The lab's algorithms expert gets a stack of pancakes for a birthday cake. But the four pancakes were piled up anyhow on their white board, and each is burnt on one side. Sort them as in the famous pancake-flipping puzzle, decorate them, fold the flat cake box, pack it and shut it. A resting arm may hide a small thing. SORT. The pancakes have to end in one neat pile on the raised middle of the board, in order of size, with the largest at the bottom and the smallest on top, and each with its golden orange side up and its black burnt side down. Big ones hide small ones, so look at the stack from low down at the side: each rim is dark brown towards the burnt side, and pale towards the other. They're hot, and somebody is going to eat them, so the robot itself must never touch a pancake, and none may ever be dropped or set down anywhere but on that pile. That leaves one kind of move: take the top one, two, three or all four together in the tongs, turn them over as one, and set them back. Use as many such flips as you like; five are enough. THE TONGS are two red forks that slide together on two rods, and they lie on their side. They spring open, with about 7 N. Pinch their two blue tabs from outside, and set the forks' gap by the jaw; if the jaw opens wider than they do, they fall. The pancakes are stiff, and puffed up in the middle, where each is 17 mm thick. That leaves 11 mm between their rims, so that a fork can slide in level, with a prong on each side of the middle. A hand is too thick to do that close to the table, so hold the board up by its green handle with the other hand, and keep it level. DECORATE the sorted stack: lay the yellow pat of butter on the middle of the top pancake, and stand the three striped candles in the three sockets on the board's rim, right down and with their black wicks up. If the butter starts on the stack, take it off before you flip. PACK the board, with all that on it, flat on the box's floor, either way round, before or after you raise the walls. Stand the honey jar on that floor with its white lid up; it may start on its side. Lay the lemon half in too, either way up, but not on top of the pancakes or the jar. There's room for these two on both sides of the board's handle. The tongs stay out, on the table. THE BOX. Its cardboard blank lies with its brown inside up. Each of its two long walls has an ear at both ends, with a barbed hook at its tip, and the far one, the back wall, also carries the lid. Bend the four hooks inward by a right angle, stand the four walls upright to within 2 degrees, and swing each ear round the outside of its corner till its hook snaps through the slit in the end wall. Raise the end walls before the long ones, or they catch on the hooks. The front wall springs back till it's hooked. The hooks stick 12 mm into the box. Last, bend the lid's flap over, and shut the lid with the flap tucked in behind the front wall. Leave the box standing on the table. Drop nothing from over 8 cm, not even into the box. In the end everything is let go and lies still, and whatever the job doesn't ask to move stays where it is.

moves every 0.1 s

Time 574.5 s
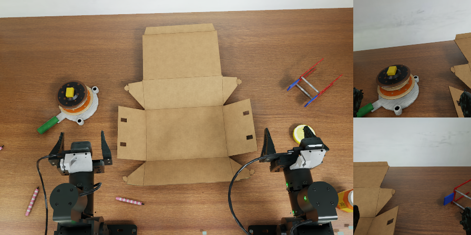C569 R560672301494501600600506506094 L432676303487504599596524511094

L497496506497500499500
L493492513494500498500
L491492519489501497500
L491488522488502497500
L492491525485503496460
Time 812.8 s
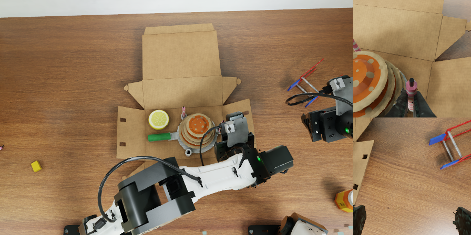C569 R580663311484580558597501525082 L524698316473545585596510525007

L502497504
L501497503
L500498503
L500498503
L500498503
L500498503
L500498503
L500498503
L500498503
L500498503
L500498503
L501498503
L501498502
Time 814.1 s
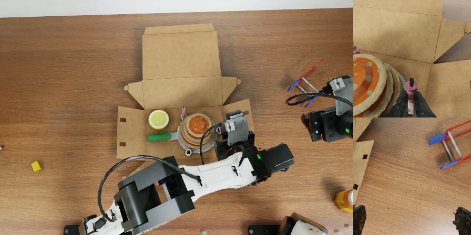C569 R580663311484580558597501525082 L524697316473545585596509526007

hold
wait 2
L500501502
L500502503
L499502502
L499502501
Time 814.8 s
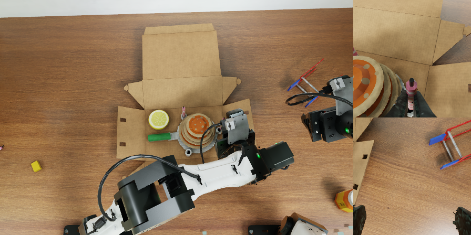C569 R580663311484580558597501525082 L524697317473545585596508526007

L499502500
hold
hold
hold
L499502500
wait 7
L499501499
L499502499
L499502499
L499502499
L498502499
L498502499
L498502499
L498502499
L498502499
L498502499
L498502499
L498502499
L498501499
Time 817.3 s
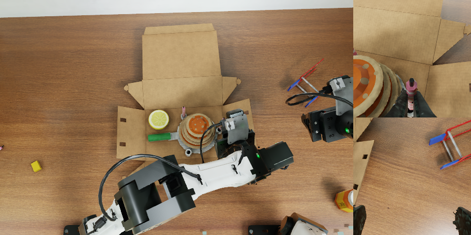C569 R580663311484580558597501525082 L524698317473545585596509526007

hold
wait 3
L500503500499500501500
L500506499
L500506500
L500508499498501502500
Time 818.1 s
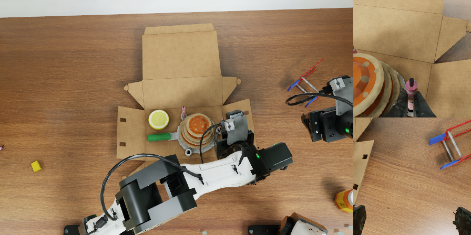C569 R580663311484580558597501525082 L524699317472545585596510526007

L499509499
L499511499498500503500
L499509499498500503500
L500506500
L501506500
L501507500
L501507500
L501507500
L501507500
L501507500
L501507500
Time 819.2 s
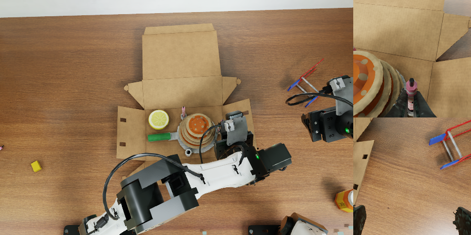C569 R580663311484580558597501525082 L523701317472545585596512526007

L501507500
L501504500
L502497500
L502497500
L502497500
L502497500
L502497500
